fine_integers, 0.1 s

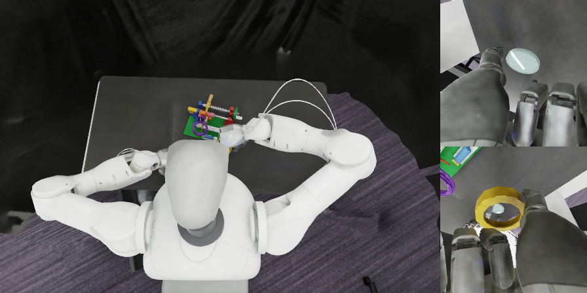R 317 -79 184, 11 19 -97, -3 -98 -20, 72, tips -49 -59 201, -46 -144 198, -17 -77 100, 3 -78 93, 23 -84 83. L 255 123 25, -18 -20 -96, 76 -65 0, 72, tips -54 56 201, -53 140 201, -20 75 101, 1 77 96, 18 80 85. Camera -9 -42 1240, 30 -2 -95, -2 -100 1
31740,-7876,18355,-29393,639,-1576,7161,-4887,-5908,20082,-4604,-14357,19840,-1723,-7734,9982,273,-7841,9319,2263,-8373,8338,25488,12304,2514,27353,12546,-3722,7156,-5375,5594,20122,-5309,13964,20100,-1966,7496,10055,76,7703,9564,1808,8029,8538

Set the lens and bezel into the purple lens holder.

31719,-7878,18349,-29386,648,-1570,2797,-4914,-5843,20081,-4577,-14289,19846,-1723,-7734,9981,272,-7841,9318,2263,-8373,8338,25390,12220,2127,27308,12685,-3845,7395,-5355,5644,20122,-5279,13893,20105,-1965,7493,10058,82,7694,9573,1801,8042,8529
